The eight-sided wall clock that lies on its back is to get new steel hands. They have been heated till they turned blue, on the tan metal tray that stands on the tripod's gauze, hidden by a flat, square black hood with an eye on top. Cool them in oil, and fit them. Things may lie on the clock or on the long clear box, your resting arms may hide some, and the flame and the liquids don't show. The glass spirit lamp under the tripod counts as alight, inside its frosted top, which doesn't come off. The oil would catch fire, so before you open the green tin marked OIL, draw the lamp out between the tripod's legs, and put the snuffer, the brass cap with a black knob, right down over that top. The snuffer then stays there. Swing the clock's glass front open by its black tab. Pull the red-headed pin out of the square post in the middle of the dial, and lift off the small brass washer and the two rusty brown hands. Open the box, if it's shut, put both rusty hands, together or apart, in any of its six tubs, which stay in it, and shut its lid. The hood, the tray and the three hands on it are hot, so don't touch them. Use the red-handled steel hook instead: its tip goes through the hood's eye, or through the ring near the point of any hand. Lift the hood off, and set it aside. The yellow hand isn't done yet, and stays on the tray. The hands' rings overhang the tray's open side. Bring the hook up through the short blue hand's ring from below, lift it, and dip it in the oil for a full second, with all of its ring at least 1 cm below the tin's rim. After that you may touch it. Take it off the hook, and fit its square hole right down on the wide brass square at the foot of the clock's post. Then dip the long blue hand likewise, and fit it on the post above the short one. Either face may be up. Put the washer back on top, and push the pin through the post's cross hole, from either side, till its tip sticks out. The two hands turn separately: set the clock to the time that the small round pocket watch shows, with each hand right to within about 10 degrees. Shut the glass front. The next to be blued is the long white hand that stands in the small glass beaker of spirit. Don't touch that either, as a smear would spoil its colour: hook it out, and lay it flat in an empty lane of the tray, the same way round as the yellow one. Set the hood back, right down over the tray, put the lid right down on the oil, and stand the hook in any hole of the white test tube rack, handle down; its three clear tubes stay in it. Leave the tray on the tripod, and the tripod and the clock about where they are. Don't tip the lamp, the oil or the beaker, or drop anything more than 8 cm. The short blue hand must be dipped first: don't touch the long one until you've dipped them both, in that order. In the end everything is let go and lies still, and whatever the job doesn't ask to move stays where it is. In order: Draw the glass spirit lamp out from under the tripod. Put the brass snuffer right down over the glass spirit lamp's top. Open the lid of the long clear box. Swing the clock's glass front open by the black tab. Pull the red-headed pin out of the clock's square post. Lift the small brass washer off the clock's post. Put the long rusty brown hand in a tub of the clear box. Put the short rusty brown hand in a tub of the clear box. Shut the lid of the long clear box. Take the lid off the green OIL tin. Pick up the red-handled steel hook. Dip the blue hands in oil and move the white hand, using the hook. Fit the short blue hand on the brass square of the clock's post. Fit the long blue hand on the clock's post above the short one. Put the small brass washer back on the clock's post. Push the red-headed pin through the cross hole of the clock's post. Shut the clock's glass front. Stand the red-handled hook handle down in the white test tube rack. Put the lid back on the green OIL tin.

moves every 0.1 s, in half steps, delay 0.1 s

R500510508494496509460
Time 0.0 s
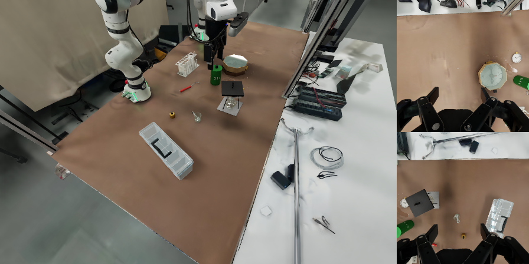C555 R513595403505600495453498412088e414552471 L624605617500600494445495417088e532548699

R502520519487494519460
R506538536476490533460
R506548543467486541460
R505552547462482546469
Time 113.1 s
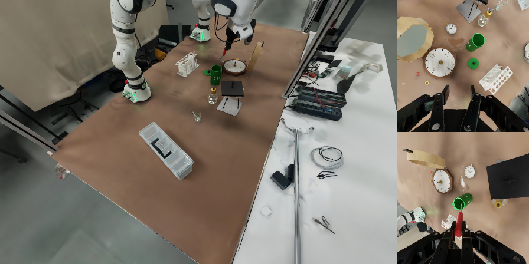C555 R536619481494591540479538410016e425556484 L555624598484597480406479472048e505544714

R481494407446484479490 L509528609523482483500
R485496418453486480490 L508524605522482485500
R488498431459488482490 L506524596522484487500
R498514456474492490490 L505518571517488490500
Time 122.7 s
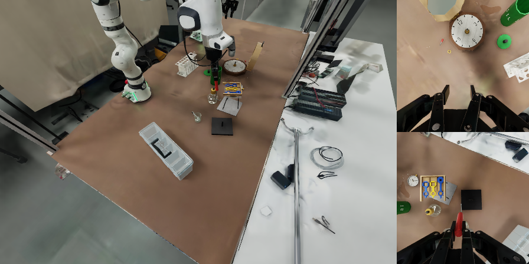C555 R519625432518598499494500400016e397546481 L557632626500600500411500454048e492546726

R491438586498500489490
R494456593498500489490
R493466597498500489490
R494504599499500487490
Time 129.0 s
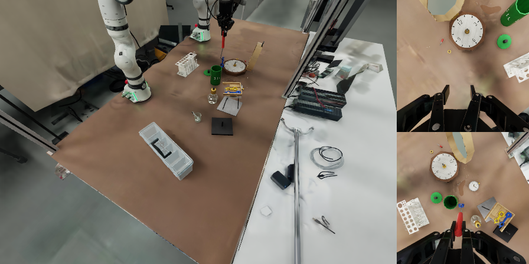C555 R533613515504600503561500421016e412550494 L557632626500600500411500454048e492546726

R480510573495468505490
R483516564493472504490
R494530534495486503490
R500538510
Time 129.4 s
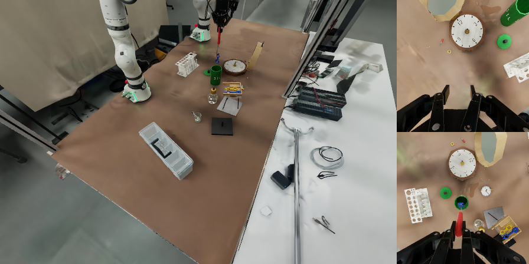C555 R529616530500600500575500434016e414550496 L557632626500600500411500454048e492546726

R506526491
R503510497
R500496502
hold
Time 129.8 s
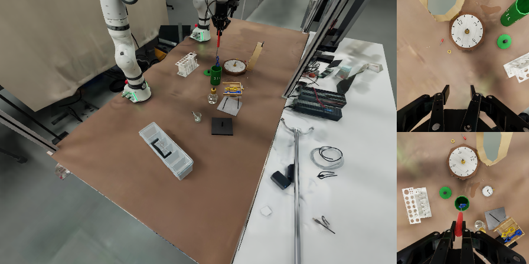C555 R529620528500600500575500434016e414551497 L557632626500600500411500454048e492546726

hold
hold
hold
hold
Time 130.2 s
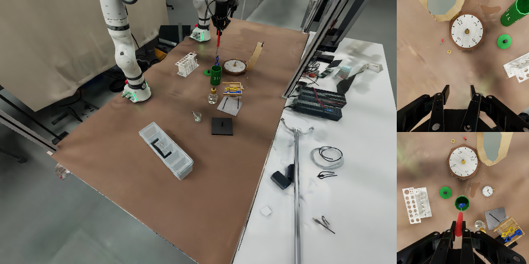C555 R529620529500600500575500434016e414550497 L557632626500600500411500454048e492546726

hold
hold
hold
hold
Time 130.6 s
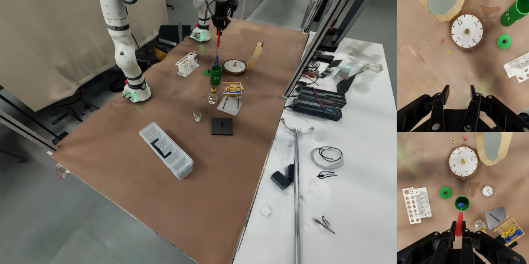C555 R529620529500600500575500433016e414550497 L557632626500600500411500454048e492546726

hold
hold
hold
hold
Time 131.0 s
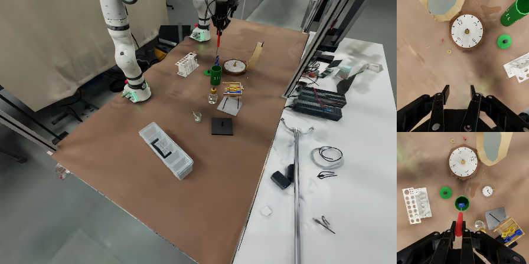C555 R529620529500600500575500433016e414550497 L557632626500600500411500454048e492546726

hold
R502516499
R503534497
R502556499
R500562500
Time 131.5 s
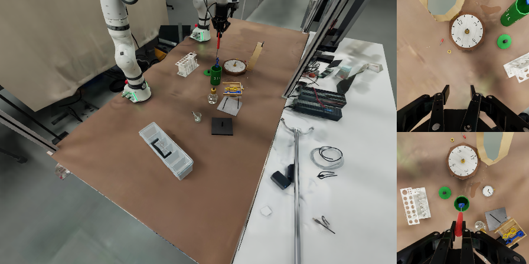C555 R530626528500600500574500433016e414551497 L557632626500600500411500454048e492546726

R498564500
R500566498
R500568498
R500568500
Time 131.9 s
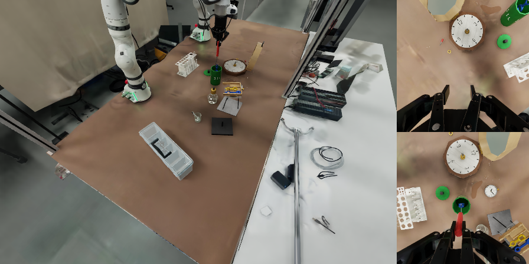C555 R530640528500600500574500433016e416551497 L557632626500600500411500454048e492546726

R500556500
R500544500
R500520500
R500506500
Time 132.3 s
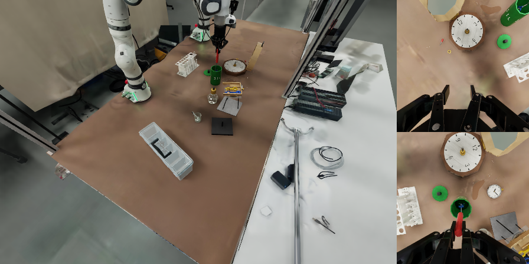C555 R530650528500600500575500433016e417552497 L557632626500600500411500454048e492546726

R500496500
hold
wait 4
L499504487505490503500
L498510475509480506500
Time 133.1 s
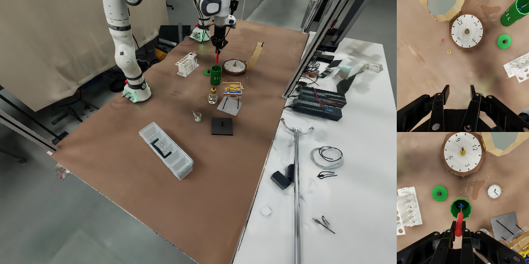C555 R530649528500600500575500433016e417552497 L556632626499600501413500451048e495545723

L498518450518466512500
L498522440521454515500
L499524428524450520500
L499524428522448522500
